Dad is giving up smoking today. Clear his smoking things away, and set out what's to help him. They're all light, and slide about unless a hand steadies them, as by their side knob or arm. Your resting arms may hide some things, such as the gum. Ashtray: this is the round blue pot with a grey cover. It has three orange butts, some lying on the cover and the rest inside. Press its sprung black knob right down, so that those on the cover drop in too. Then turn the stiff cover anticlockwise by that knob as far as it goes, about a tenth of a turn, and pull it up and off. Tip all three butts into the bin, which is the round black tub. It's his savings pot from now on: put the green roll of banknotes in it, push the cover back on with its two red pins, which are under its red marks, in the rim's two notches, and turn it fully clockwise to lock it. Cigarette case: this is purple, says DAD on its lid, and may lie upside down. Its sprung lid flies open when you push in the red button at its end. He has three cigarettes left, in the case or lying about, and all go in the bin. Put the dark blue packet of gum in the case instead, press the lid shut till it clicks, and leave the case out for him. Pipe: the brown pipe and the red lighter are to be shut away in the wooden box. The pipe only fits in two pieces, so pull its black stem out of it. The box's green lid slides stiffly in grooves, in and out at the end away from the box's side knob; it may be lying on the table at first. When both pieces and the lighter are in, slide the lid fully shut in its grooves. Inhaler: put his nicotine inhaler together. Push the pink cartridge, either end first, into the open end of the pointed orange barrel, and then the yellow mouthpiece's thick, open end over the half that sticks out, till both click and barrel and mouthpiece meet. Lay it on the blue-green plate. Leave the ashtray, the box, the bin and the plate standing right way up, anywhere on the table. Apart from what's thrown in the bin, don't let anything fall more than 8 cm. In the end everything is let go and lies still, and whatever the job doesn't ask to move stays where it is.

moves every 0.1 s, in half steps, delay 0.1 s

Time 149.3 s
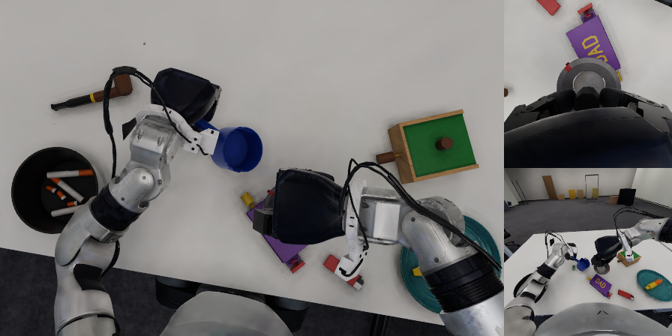C584 R514641251500600498401500484023e556596216 L479664287511597479551513585015e442643238

L562528493490490453490
L562528493490488453490
L561526491490488453490
L557522490491488459490
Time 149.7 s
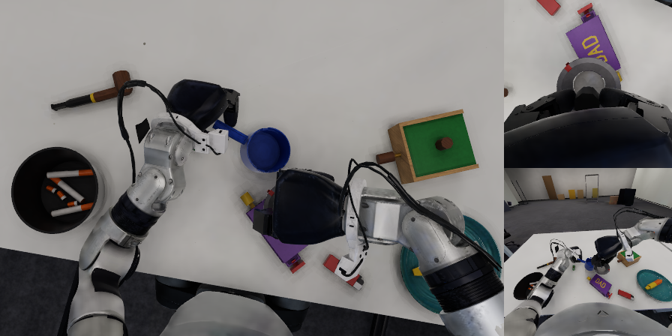C584 R514641251500600498401500484023e556596216 L489671285537589475546505588015e447649235

L545514492493492469490
L534514495495494477490
L527516494498498480490
L527516492498500482490
